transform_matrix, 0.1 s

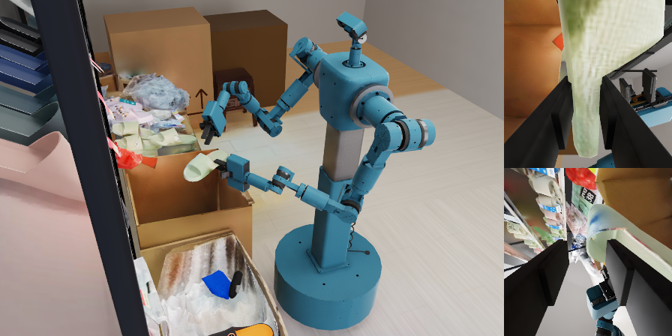R 580 -140 1030, 53 76 -38, -34 -22 -91, 32. L 552 -61 948, 58 -81 0, 1 1 100, 18. Base. Camera 883 1467 1992, -25 -79 -56, -95 30 0
right matrix: 0.776 -0.340 0.532 0.580 -0.616 -0.224 0.755 -0.140 -0.138 -0.913 -0.383 1.030; gripper: 0.032
left matrix: 0.814 0.010 0.581 0.552 0.581 0.009 -0.814 -0.061 -0.013 1.000 0.001 0.948; gripper: 0.018
base: 0.000 0.000 0.000

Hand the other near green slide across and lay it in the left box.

right matrix: 0.741 -0.334 0.583 0.581 -0.658 -0.187 0.730 -0.189 -0.134 -0.924 -0.358 1.021; gripper: 0.033
left matrix: 0.814 0.059 0.577 0.565 0.580 -0.035 -0.814 -0.027 -0.028 0.998 -0.063 0.944; gripper: 0.000
